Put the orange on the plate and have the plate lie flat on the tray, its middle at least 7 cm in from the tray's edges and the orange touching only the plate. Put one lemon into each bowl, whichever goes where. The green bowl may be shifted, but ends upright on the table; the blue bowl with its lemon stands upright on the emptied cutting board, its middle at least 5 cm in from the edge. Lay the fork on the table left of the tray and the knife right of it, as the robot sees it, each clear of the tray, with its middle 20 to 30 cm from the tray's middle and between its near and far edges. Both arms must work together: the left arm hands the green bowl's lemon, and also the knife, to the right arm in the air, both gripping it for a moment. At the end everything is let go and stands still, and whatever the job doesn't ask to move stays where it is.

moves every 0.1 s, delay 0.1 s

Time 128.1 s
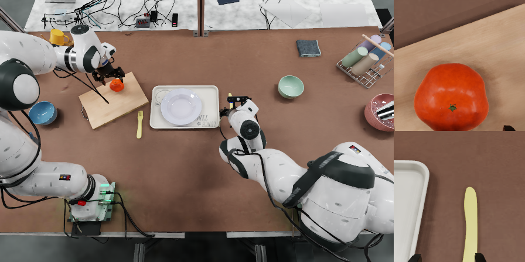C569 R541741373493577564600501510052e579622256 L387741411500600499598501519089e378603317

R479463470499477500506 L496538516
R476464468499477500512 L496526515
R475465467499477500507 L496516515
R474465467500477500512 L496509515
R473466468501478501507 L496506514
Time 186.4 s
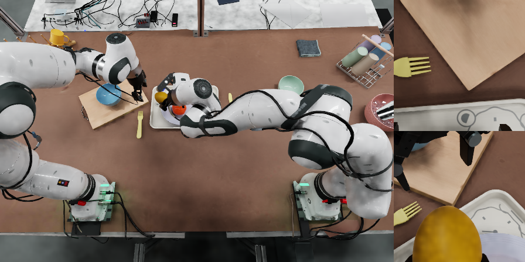C569 R461724376450580532555501584054e579622301 L431731389502600497511503599084e387596303

R553497501493497487490 L497503509503498502500
R553496502493497487490 L497503508503498503500
R553496503493497488490 L498504507503499502500
R553496504493497488490 L499504505
R554496505493498488490 L500504502
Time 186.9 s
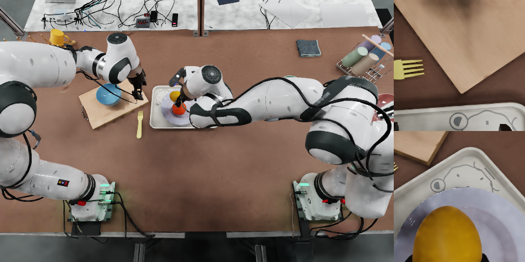C569 R479724378462589524556501583054e587614302 L431731391500600499509501600084e387596303

R553496505493498488490 L500503501
R553495506495498490490
R553495506496498492490
R553496506498498495490
R554496506499498497490
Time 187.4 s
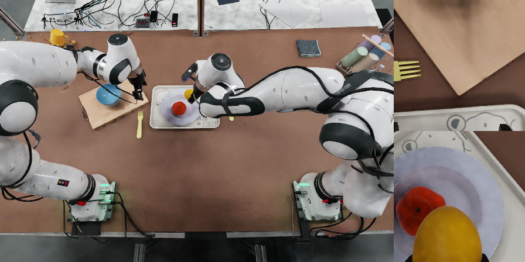C569 R497725381473594518557501582054e595609303 L430732391500600500509500600084e387597304

R554496505
R552494506500499499490
R551494506
R549493506
R549494506501499501490
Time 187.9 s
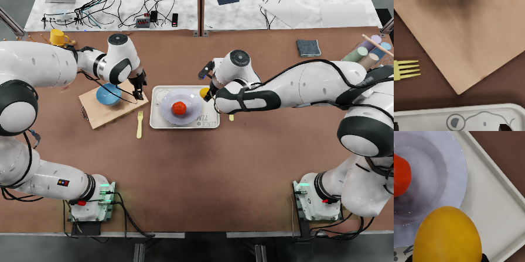C569 R516726384476595517558500582054e603603302 L431732391500600500509500600084e387597304

R549494506500500501490
R548494506
R548493506500500502490
R547493507
R547493507500500502490
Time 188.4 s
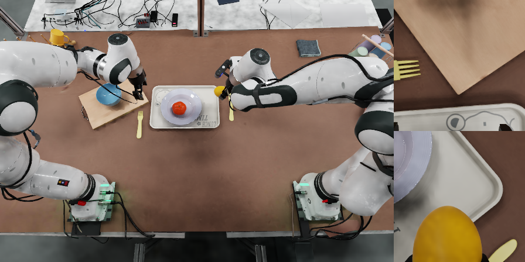C569 R534727387477596518559499581054e611599301 L431732391500600500509500600084e387597304

R547493507500501502490
R546492508
R546492508
R546492508501500502490
R546492508
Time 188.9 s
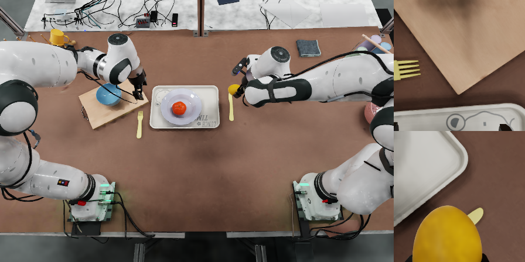C569 R552728390478596518561499579054e618597300 L431732391500600500509500600084e387597304

R545492508501501503490
R545492508
R545492509
R545492509501500502490
R545491509
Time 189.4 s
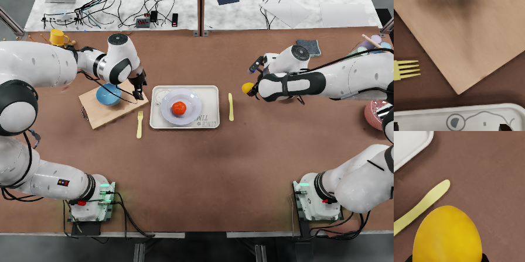C569 R570729393478596519563499578054e624595299 L431732391500600500509500600084e387597304

R545491509501501502490
R544491509
R544491509501501503490
R544491509501500503490
R544491509501500503490
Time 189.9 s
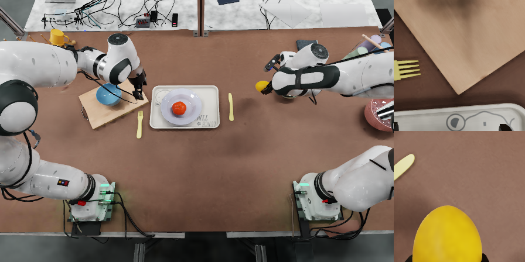C569 R588730396479596520565499576054e628594298 L431732391500600500509500600084e387597304

R544491509
R543491509500500503490
R543491508
R542491509500500503490
R542491509500500503490
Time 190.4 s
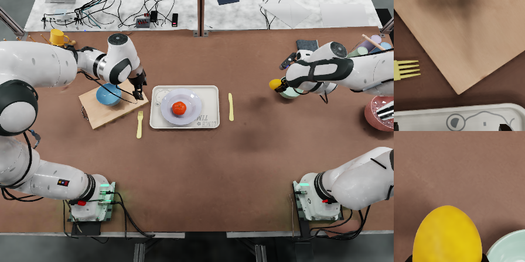C569 R606731399480596520567498574054e632594298 L431732391500600500509500600084e387597304

R542491509500500503490
R540491510500500504490
R528490509501500504490
R524489510501499504490
R520489511501499503490
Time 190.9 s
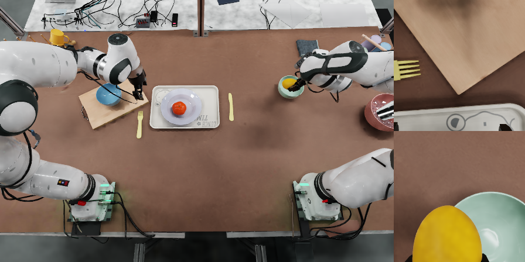C569 R622731401480596520569499572054e635594299 L431732391500600500509500600084e387597304

R518489512501499503490
R517489512501499503490
R515490513501499503490
R512490512501498503490
R510491513501498503490
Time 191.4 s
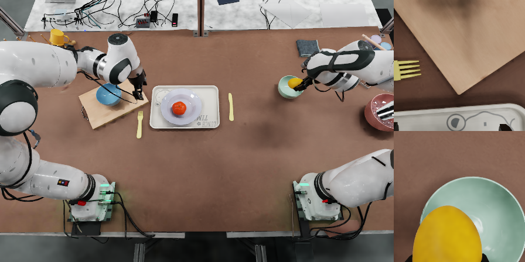C569 R629731401481596521570499572054e636593299 L431732391500600500509500600084e387597304

R509491513501498503490
R509492513501499503490
R510492513501499503490
R508493513501499503490
R506493512501498503490
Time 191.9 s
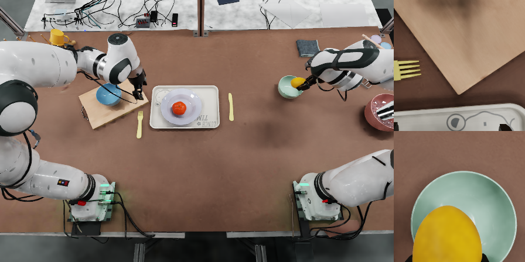C569 R633731402480596521570499571054e637593299 L431732391500600500509500600084e387597304

R503493512501498502490
R502493512501498502490
R501493512
R501493512
R501494511
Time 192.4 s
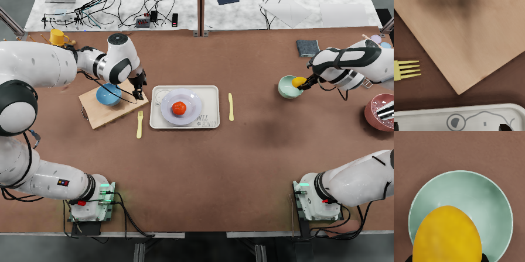C569 R633730403479595521570499572054e637593299 L431732391500600500509500600084e387597304

R502497508
R501501504
R501504502
R500505500
R500504500
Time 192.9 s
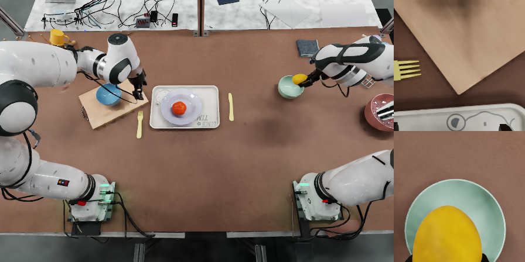C569 R634728405477595522569500572054e637594300 L431732391500600500509500600084e387597304

R500502500
hold
R499499501
R498498501
R498499500
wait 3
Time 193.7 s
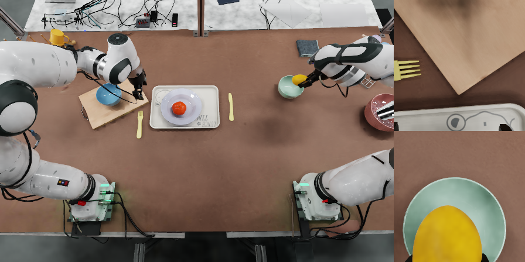C569 R634729405478595521569500572054e637594301 L431732391500600500509500600084e387597304

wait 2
R496507505 L491501494500498500500
R492514511 L482501489
R490528515 L469500483500496500500
R490540519 L460499479500495500500
R495550516499499497490 L456497476501494499500
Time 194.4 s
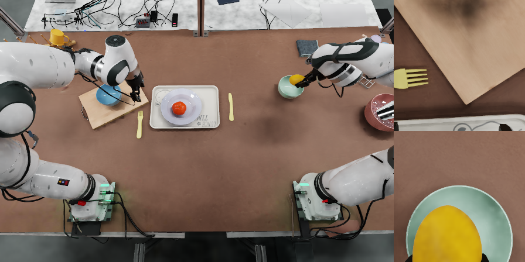C569 R630732407475594522570501572054e635595304 L426733388499600498507502600084e386596302

R501555513499499497490 L455496475502494498500
R505549510499499497490 L457496475502494497500
R508541508 L458496475502495497500
R507524507 L459497475502495497500
R506511507 L460497476503495497500
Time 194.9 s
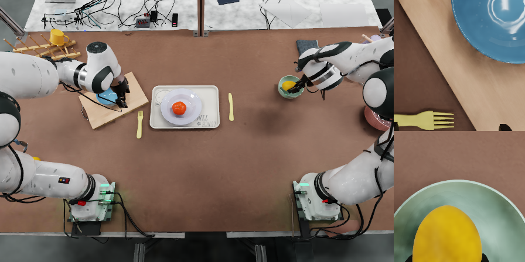C569 R628749408477595520569501572054e627602318 L409733379497600497499503600084e382593292

R504502506 L460497476503495497500
R504498505 L460497476503495497500
R504497504501500500515 L460497477503494496500
R504498503501500500515 L460497477503494496500
R503498502501500500515 L460497478503495496500
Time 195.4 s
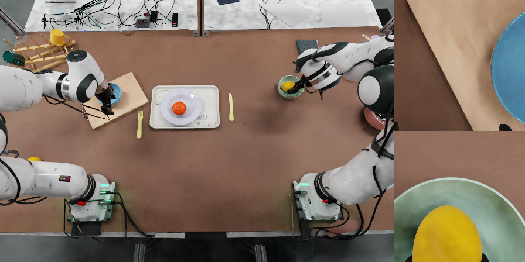C569 R629751410477595521569501572056e627604320 L393733370497600497492503600084e380591282

R502499501501500500510 L460497478503495497500
L461496479504495497500
L461496479504495497500
L460496479504495498500
L459496479504495498500
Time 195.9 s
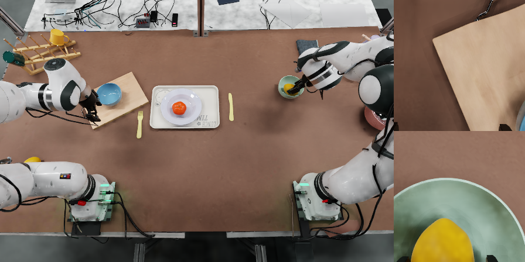C569 R630751410477595521569500572068e627604320 L377733361498600496485503599084e378590273

L458496479504495498500
L457496479503496499500
R500491499 L456496478501496499500
R500482499 L456496477500496499500
R500469499 L456496476498496499500
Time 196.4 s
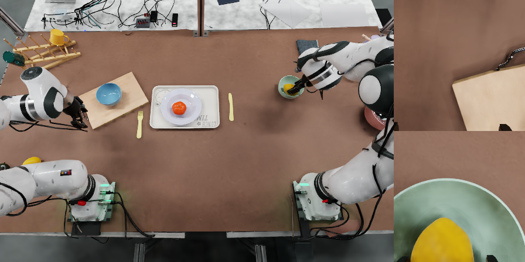C569 R630751410477595522569500572068e627604320 L362733352500600497477503597084e377591265

R500457498 L456496475498496499500
R498450494 L456496475498496498500
R495447489 L457497475499496498500
R495448483497502501500 L457497474500496498500
R495450480496503501500 L458496474500497498500
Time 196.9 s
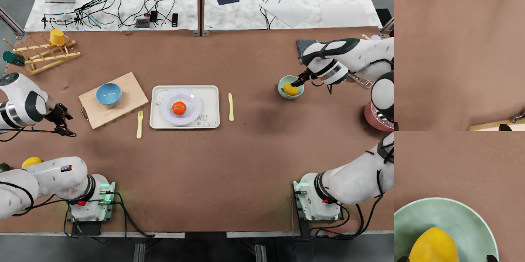C569 R631737414479595524569497573068e630599313 L346733342503600492470508595084e377591262

R496452478494508499500 L458496473501497499500
R496454477492512498500 L458496473502496499500
R497454476491516497500 L458496473502496500500
R497455476491517497500 L459496472503496500500
R499456476491518496500 L460496471503496500500
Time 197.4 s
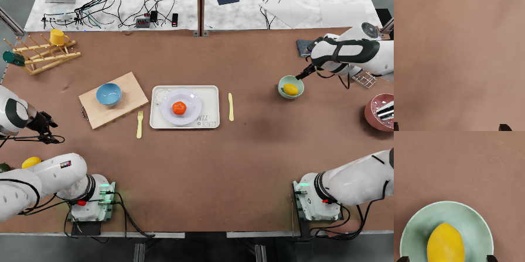C569 R630720412484596521576499564068e637594299 L331733332505600492464509593084e377591260

R501456477491518496500 L459496471504496501500
R501459481492517495500 L459496472505496502500
R502462484492515495500 L458496472505496503500
R504475488494511495500 L457496473506496504500
R507486491496507496500 L458496474506496505500
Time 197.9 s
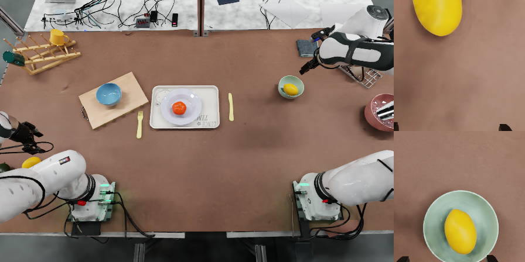C569 R628706407490598515587502549068e642591289 L317733320505600495458507590084e378592257

R509495492497505496500 L467496482505498504500
R510498492497504496500 L471496485504498504500
R509499492497503496500 L473496487503499504500
R508498492497503496500 L472496488502499504500
R506497494498503497500 L473497488502499503500
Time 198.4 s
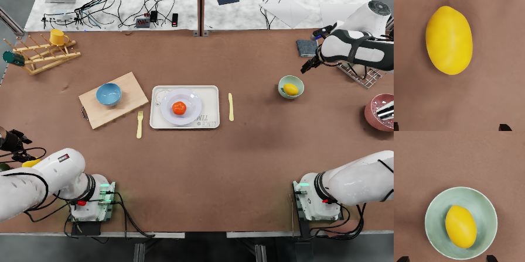C569 R629704406491599513589501546068e642591288 L308733312503600498453503588084e379592256

R504497496 L474497489502499503500
R502497498 L476498490
R500498499 L477498491
L478499492
L478499493500500502500
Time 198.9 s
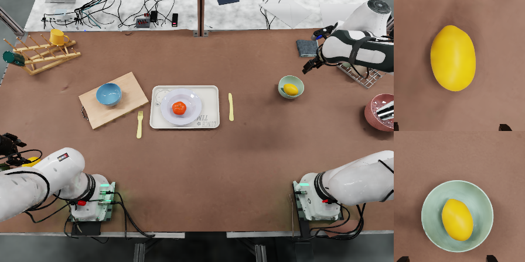C569 R630703405494599512590500544068e642591287 L304732309502600500451501587084e379592256

L478500492
L479501492
L481502493
L483502494
L484502496
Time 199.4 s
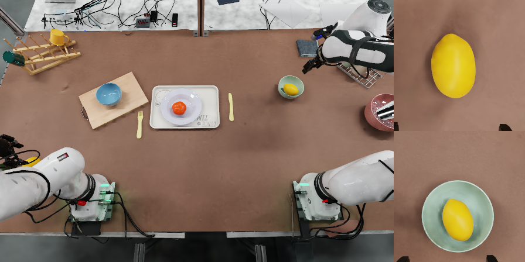C569 R630703405494599512590500544068e642591287 L302731308501600501450500587084e379592256

L484502496
L486503497
L490503497
L495503499e493500501
L498501500
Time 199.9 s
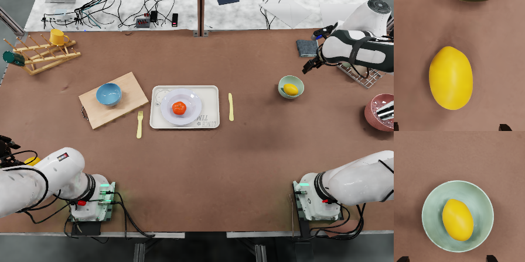C569 R630703405494599512590500544068e642591287 L298732306500600500451500587084e377592257

L501499503
L503498505
L503498505
L503498503
L503498502
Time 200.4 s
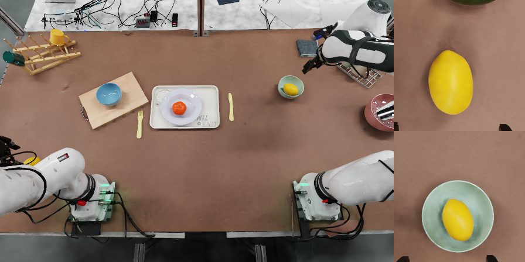C569 R630703405494599512590500544068e642591287 L298732306500600499452501588084e375592258

L502498501
L502498501
L502498501
L502497501
L502497500
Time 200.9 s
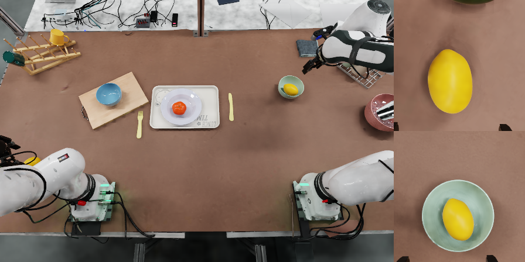C569 R630703405494599512590500544068e642591287 L298732306500600499451501587084e375592258

L502498500
L502498500
L503499499
L503500499
L504501499
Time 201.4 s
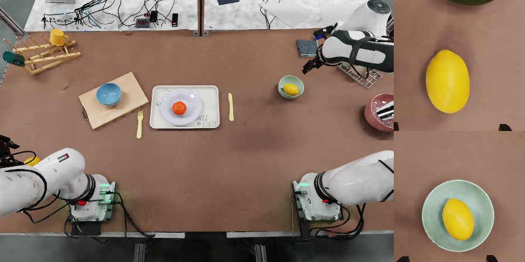C569 R630703405494599512590500544068e642591287 L297731307499600500451500587084e376592257

L503501499
L503501499
L502501499
hold
hold
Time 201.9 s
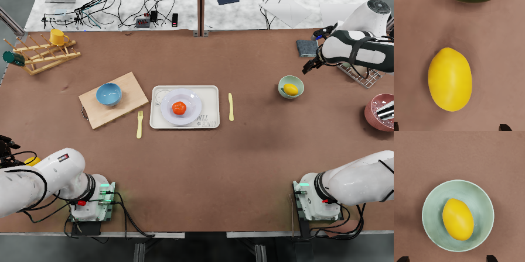C569 R630703405494599512590500544068e642591287 L298732306500600500451500587084e376592257

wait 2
L495506496500498500500
L492512493
L488522490500495500500
L484532489500494501500
L483541489499496500500
L484546491498498500500
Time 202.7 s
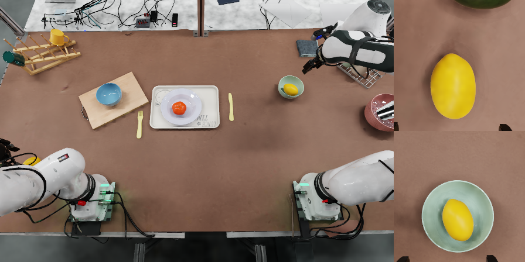C569 R630703405494599512590500544068e642591287 L297735304500600502447498585084e374592258

L487540495
L488537496497501500494
L489533497497501500494
L488530497497501500494
L488527496497501501500
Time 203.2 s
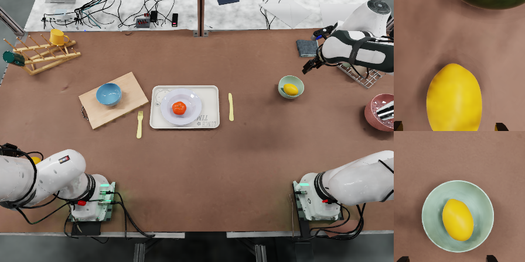C569 R630703405494599512590500544068e642591287 L296746303501600502445498584078e364591269

L487521495497501501500
L486519494497501502500
L485517495497501502500
L485517495497501502500
L486518495497501502500
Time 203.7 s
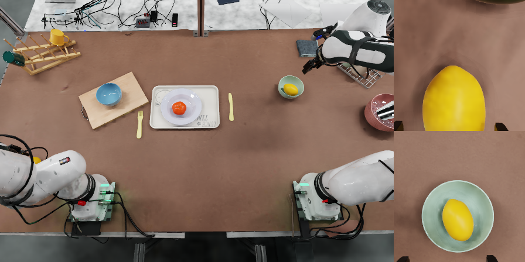C569 R630703405494599512590500544068e642591287 L297750303501600503445499584078e359592276

L486519495497501502500
L487517496496501502500
L487515496496501502500
L487512496496501502500
L487510496496501502500
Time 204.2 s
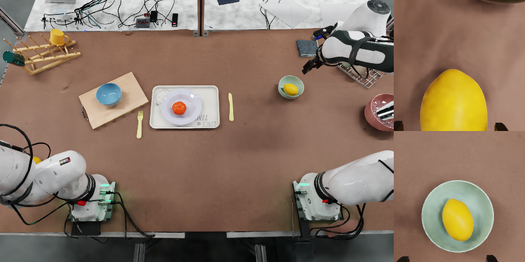C569 R630703405494599512590500544068e642591287 L296753303502600503445498583078e357593281

L487510496497501502500
L487509496497501502500
L490510495497501501500
L495510493496500500460
L498509493497500499460
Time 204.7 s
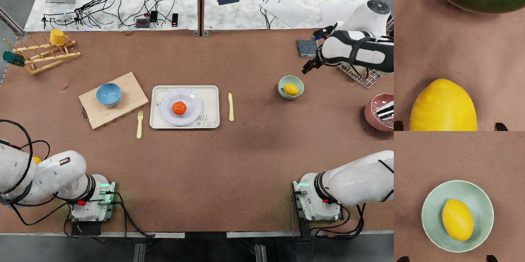C569 R630703405494599512590500544068e642591287 L293754303500600502446498584077e356593284

L500506495498499499460
L501502498499500500460
L500500500
hold
L500499500
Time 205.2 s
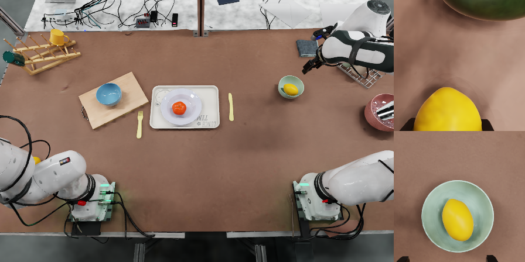C569 R630703405494599512590500544068e642591287 L293756302500600500446500584055e354594287

L501498500500500500514
L501497499
L501496499
L501496499500500500496
L502497498500500500487
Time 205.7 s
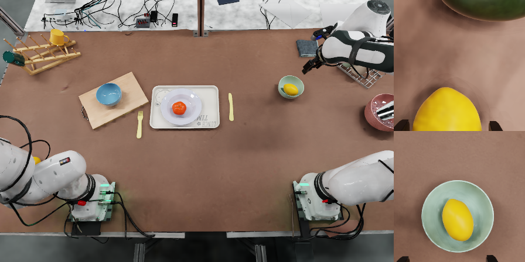C569 R630703405494599512590500544068e642591287 L292755302500600500446500584069e354594287

L502497498500500500488
L502497498
L503497498
L503497500
L504497501
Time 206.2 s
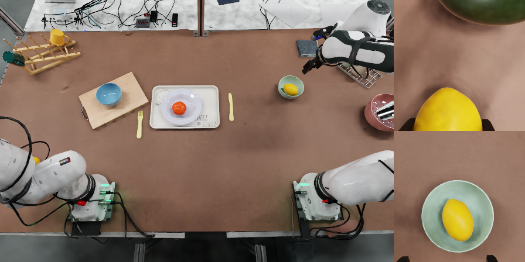C569 R630703405494599512590500544068e642591287 L292755301499600499447501585057e354594287

L504497502
L504497502
L504497502
L505497502
L504498502501500499460
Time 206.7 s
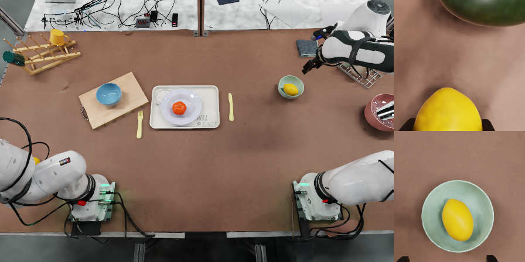C569 R630703405494599512590500544068e642591287 L292755301499600499446501584057e354594287

L504498502501500499460
L502498501501500499460
hold
hold
hold
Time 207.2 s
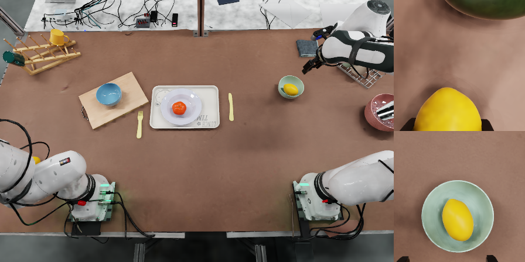C569 R630703405494599512590500544068e642591287 L293754302500600500446500584055e355594285

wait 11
L500491499
L500480500500501500490
L506468508500501500490
L512459518502501501490
L520458528504504501490
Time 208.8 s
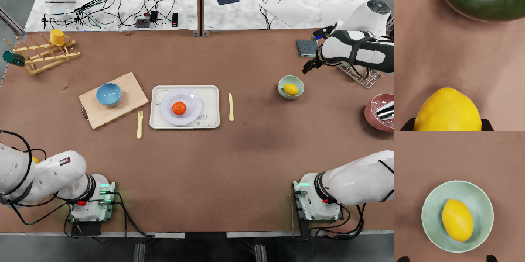C569 R630703405494599513590500544068e642591287 L294751301501600496449504586055e358593279

L526461534505508501490
L533469537504510501490
L537476538503511501490
L537482537501511501490
L537485538501511501490
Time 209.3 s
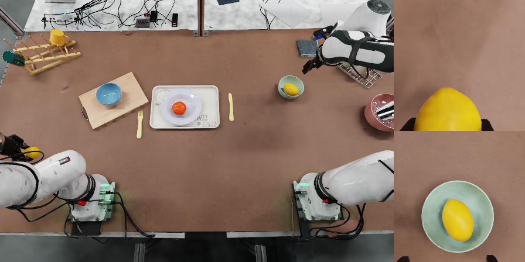C569 R630703405494599513590500544068e642591287 L302739312501600500461501592055e369591263

L537487539500510501490
L538488540500510501490
L539489540500510500490
L539490540501510500490
L539490540501509500490
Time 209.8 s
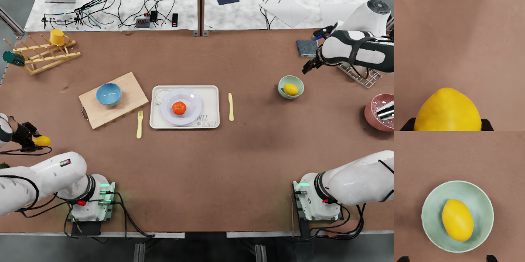C569 R630703405494599513590500544068e642591287 L314735325500600499477501597055e373591260

L540490540502509500490
L542490541502509499490
L543490541502508499490
L543490541501508498490
L541489541501508499490
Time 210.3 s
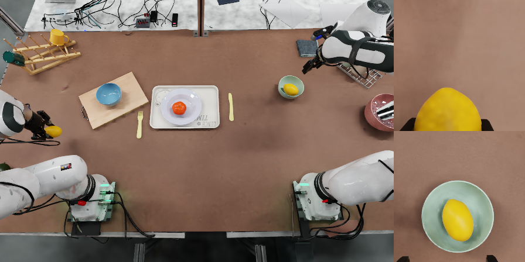C569 R630703405494599513590500544068e642591287 L326733338499600500493500600055e372591260

L540489542501508499490
L539488543500508499490
L539489543500508499490
L538490544499509499490
L538493544499509499490
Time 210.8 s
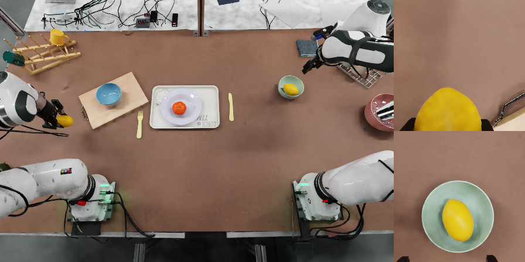C569 R630703405494599512590500544068e642591287 L339729351499600502507498600055e372591262

L538495544499509499490
L538498545498509499490
L538499545498509499490
L539500545497510499490
L539500546497511498490
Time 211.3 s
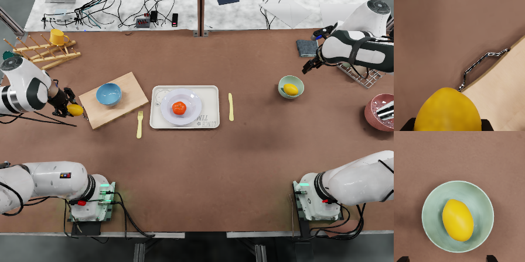C569 R630703405494599512590500544068e642591287 L351725364499600503521497598055e371590267

L540500546497511498490
L540500546498512498490
L541502546498512499490
L542503545498512499490
L543506545497512499490
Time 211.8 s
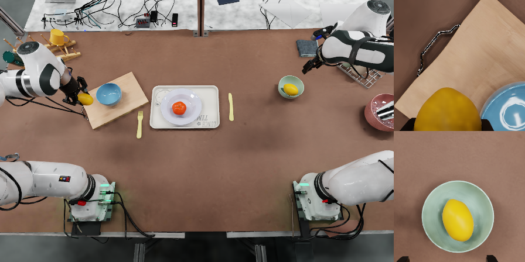C569 R630703405494599512590500544068e642591287 L363723378499600503535497593055e372590277

L543508545497513498490
L543514545497513498490
L543519545498512498490
L537532538498508498490
L531540531498504498490
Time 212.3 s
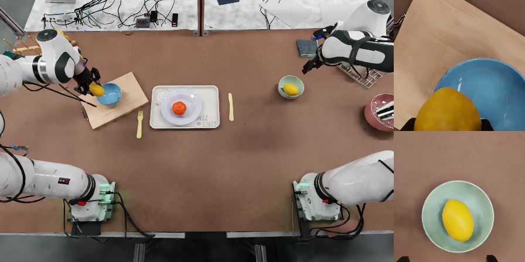C569 R630703405494599512590500544068e642591287 L374724390499600503550498587055e375592289

L523537523
L518537517
L515533514
L514530512
L514527511
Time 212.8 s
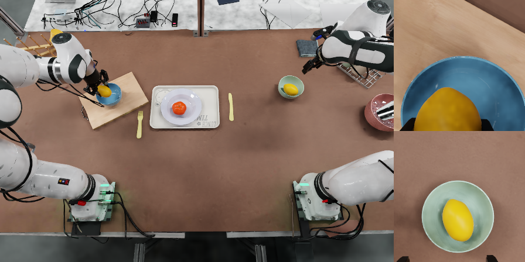C569 R630703405494599512590500544068e642591287 L377734395499600501552500585055e377595301

L514523511
L515521510
L515519510
L514519510
L514519510
